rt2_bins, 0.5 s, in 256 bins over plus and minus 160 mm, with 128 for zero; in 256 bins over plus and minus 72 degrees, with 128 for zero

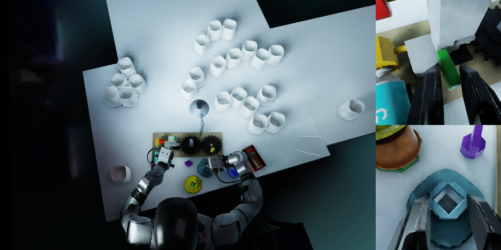R 252 -111 29, -12 75 -66, 99 17 0, 34. L 330 65 39, 76 -30 -57, -36 -93 2, 18. Camera 77 -22 1150, 33 0 -94, -1 -100 0

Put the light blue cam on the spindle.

0 128 128 154 128 128 128 255 128 128 128 128 128 128 211
